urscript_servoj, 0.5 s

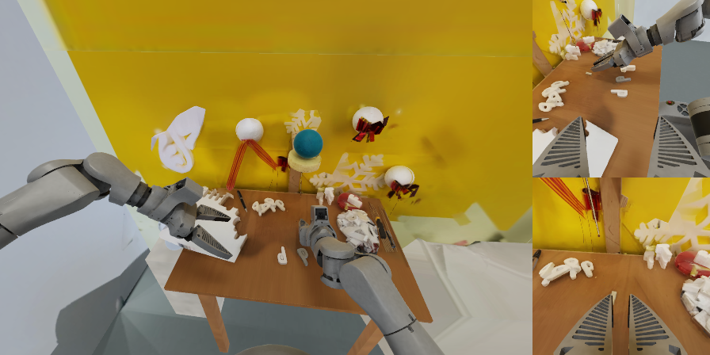R joints -57 -13 -20 -117 28 -45 -34, 596 -130 38, 84 0 -55, 0 -100 0, 26. L joints 38 69 17 -116 -30 31 -63, 444 135 150, 11 -69 -72, -99 -16 0, 119. Base. Camera 48 24 646, 81 0 -59, 0 -100 0
servoj([-1.0024, -0.2241, -0.3484, -2.0394, 0.4906, -0.7773, -0.5902]) # right
rq_move(199) # right
servoj([0.6653, 1.2067, 0.2943, -2.0333, -0.5161, 0.5485, -1.1082]) # left
rq_move(3) # left
set_base([0.000, 0.000, 0.0000])

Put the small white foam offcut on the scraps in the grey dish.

servoj([-0.9625, -0.1938, -0.3659, -2.0050, 0.4750, -0.7828, -0.5912]) # right
rq_move(196) # right
set_base([0.000, 0.000, 0.0001])
